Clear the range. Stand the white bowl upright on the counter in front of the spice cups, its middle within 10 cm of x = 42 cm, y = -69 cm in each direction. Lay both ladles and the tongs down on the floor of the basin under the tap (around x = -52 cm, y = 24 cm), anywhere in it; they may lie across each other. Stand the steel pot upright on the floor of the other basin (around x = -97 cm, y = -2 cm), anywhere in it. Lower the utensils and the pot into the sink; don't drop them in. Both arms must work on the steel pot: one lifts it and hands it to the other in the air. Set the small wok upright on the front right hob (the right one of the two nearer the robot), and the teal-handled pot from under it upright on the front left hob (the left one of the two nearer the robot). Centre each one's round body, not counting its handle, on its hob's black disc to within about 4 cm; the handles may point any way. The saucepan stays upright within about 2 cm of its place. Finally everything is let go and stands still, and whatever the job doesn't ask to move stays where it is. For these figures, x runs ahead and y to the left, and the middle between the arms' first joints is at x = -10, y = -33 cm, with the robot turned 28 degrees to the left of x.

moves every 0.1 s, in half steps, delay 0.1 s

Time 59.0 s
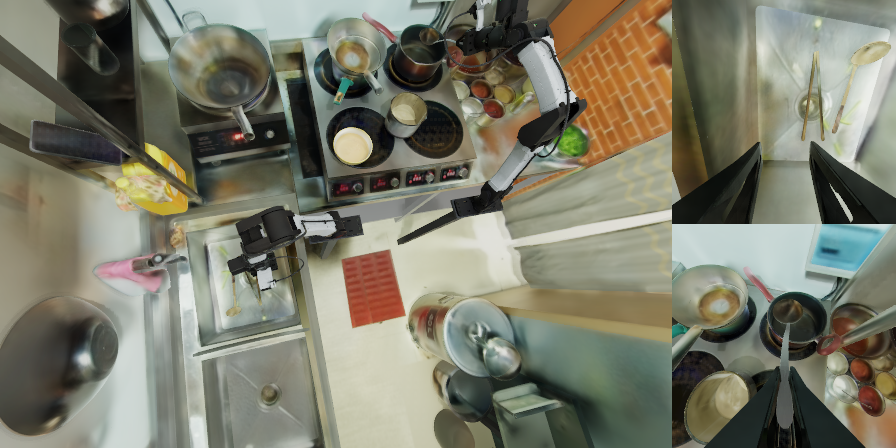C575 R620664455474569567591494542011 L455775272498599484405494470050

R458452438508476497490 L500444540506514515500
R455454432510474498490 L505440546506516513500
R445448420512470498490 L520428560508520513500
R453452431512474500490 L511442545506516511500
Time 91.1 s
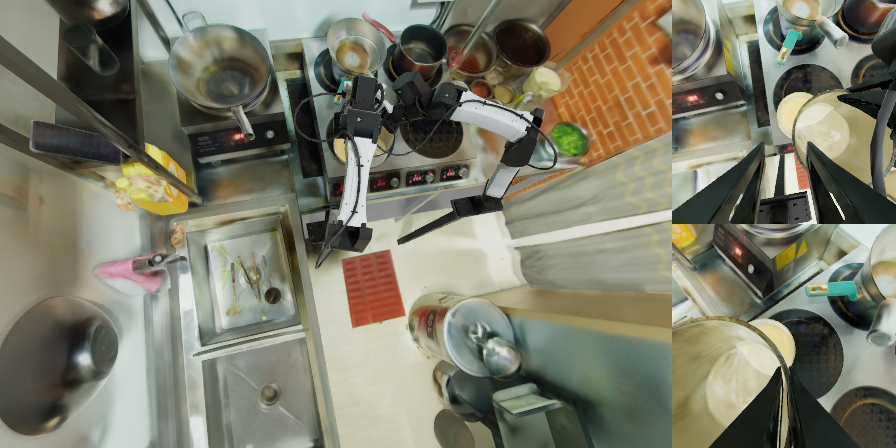C575 R551687391447578532547496588008 L526670373498582557600500504043

R484452501503500518493 L505476505512502498500
R490462500502502514493 L505484505510502498500
R496470499502502510493 L505488505506502499500
R500476498501502506493 L503494506
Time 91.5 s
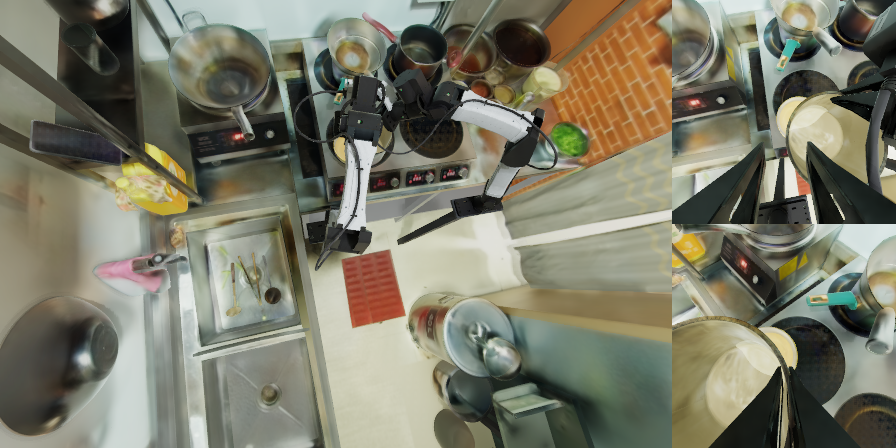C575 R549683392443575533547498588008 L526668373499580560600499503043

R504480499 L501498504
R504484499
R504492499 L500504502
L500504502
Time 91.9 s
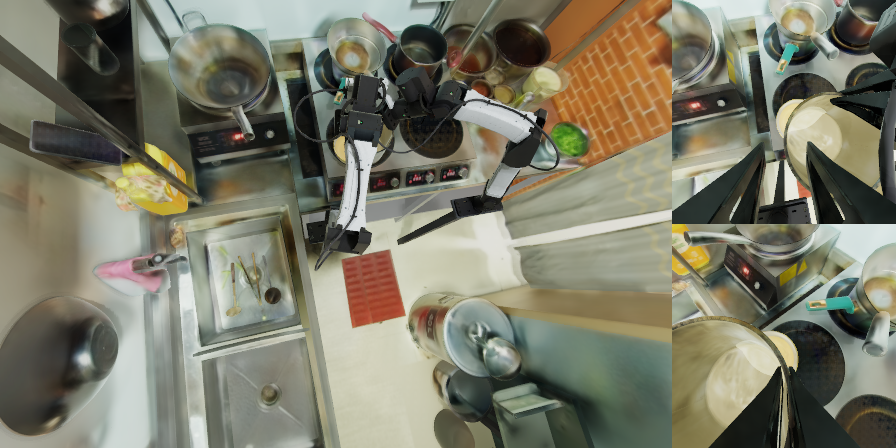C575 R548680391441573533548499588008 L527667373499579562600499503043

R502506502 L500504500
R504508499 L500504500
R502508500
R502508500
R502508500
R502508500
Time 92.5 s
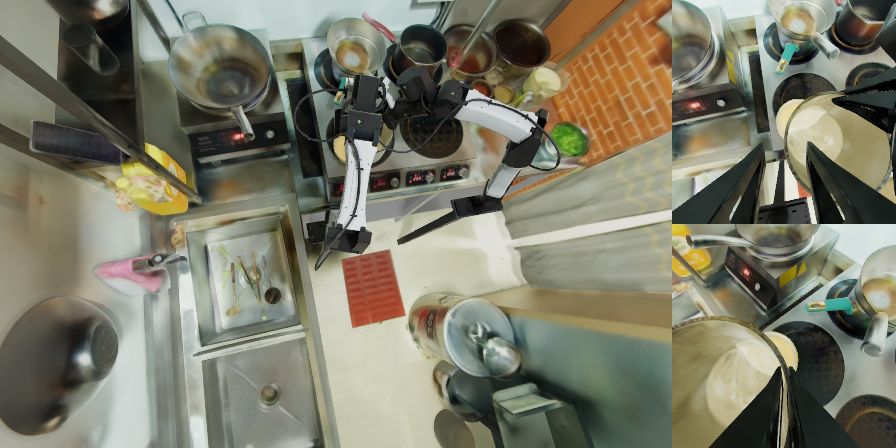C575 R549680391440573533548499588008 L527667374499579561600499503043

R502506502
R500506502
R500506502
R500504502 L501526508
R500504502 L503546516
R500504502 L503558518
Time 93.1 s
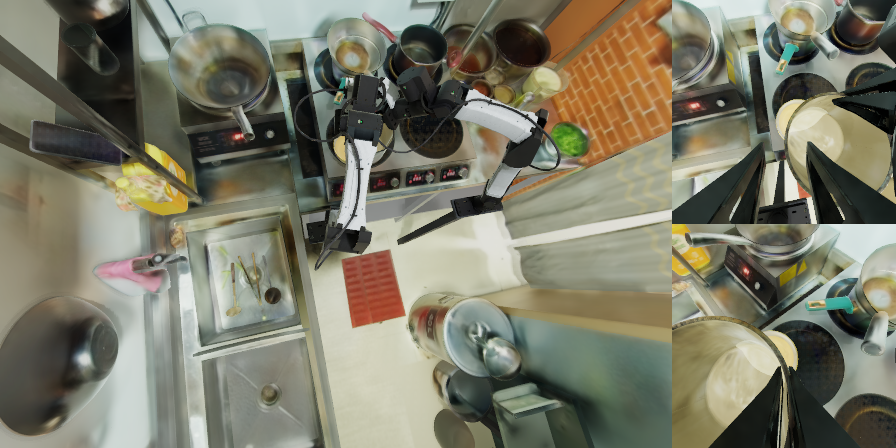C575 R549680391441573533548499588008 L527668374499579561600499503043

R500504502 L501550518
R500504502 L501532518506498499500
R500504502 L501522516508498499500
L500514512508498499500
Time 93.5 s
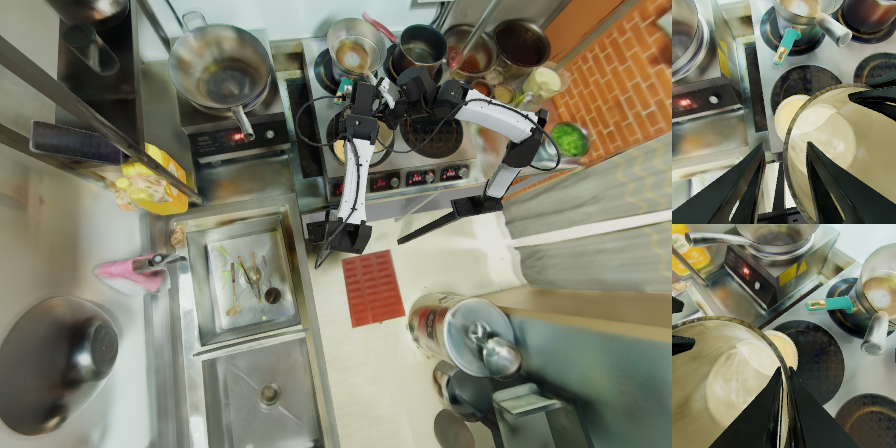C575 R549680391441573533548499588008 L527678376499581559600500503043

L499512508506500499500
L499512506
L499516504
L497518505
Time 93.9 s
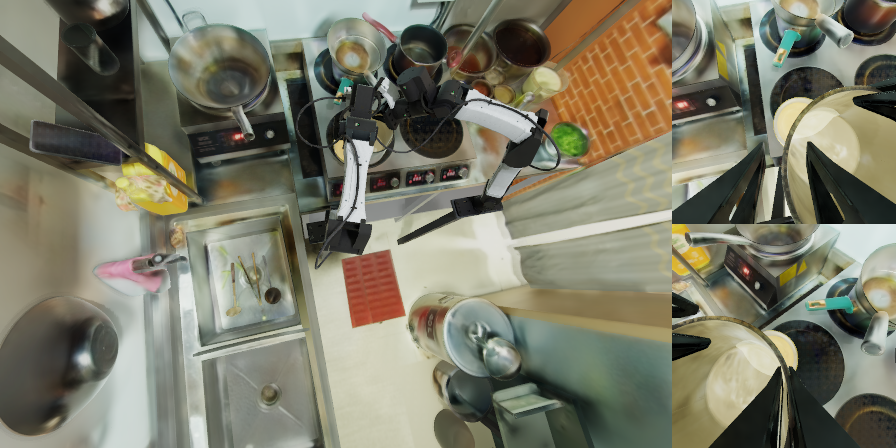C575 R549680391441573533548499588008 L527680378499580560600499503043

L497518505
L496512503
L496506501
L496502501
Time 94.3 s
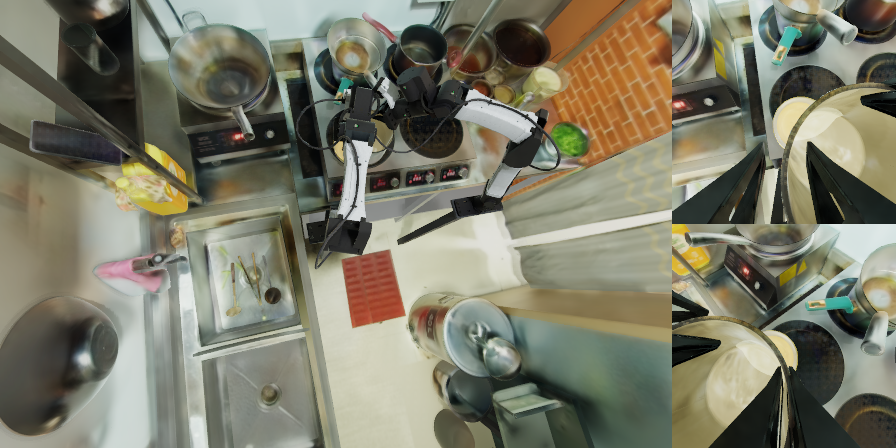C575 R549680391441573533548498588008 L527682379499580560600499503043

L496502499504498499460
L495502497502498500460
L495504497502498500478
L490504500500492500494
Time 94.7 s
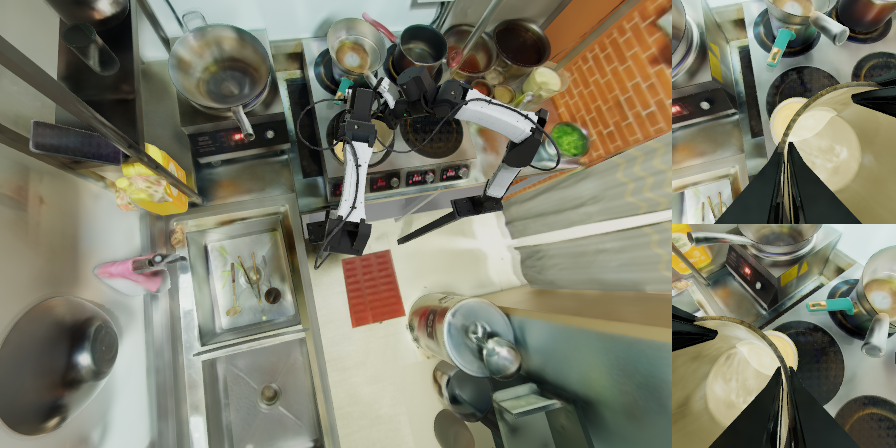C575 R549680391440573533546498589008 L529682379502579561600499499006

L490504500500492500494
L490502500500492500494
L490502500500492500494
L490502500500494500494
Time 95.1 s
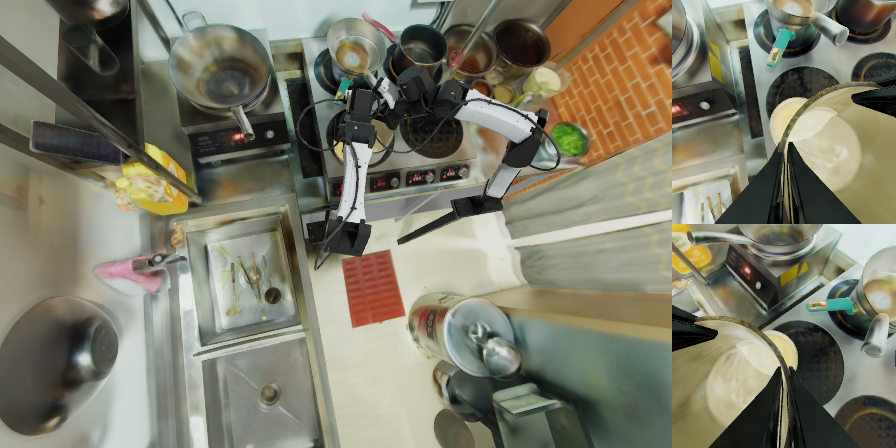C575 R549680391440573533546498589008 L529682378502579561600498499006

L490502500500494500494
L490502502500494500494
L490502502500494500494
L492500501500494500494
L492500501
L492500501
L492500501
L492500501
L492500501
L494500501
L494500501
L494500501
L494500501
L494500501
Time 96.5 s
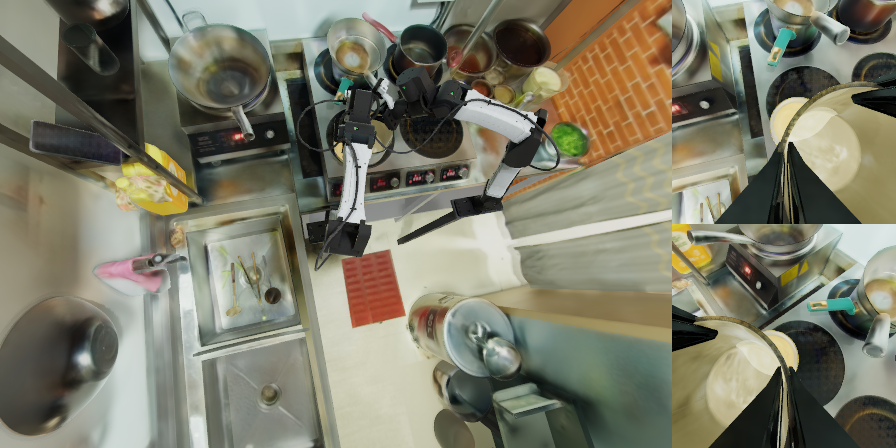C575 R548680391440573533546498589008 L528683378502579561600498500006

L494500501
L494500501
L494500501
L494500501
L496500501
L496500501
R502500500498500500538 L496500501
R502500500500500500538 L496500501
R501502496504494497525 L504496501500506502494
R501502494507486495500 L545486503504530497494
R501504494509484493500 L557484505505538493494
